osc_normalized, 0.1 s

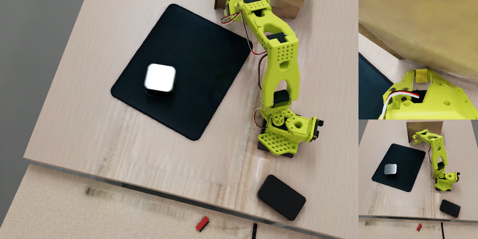R 158 -266 16, 24 -43 -87, -90 -43 -3, 17. Camera 130 296 825, 9 -30 -95, -96 -27 0

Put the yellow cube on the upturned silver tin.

[-0.015, 0.026, 0.025, 0.005, 0.002, 0.000, 0.86]
